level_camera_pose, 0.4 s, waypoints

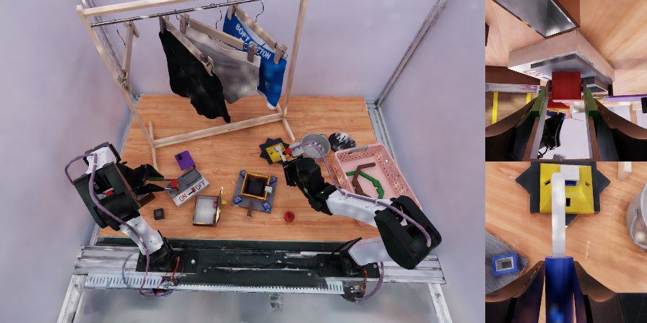R 171 877 488, -28 47 84, 92 -11 37, 26. L -313 879 430, 43 90 7, -17 1 99, 44. Camera 956, -1 86 51, 100 1 0
R543719372472547584592489537026 L422720357543590507483501599044

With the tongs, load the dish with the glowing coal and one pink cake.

R545725372476560576592488538000 L422720357543590507483501599059
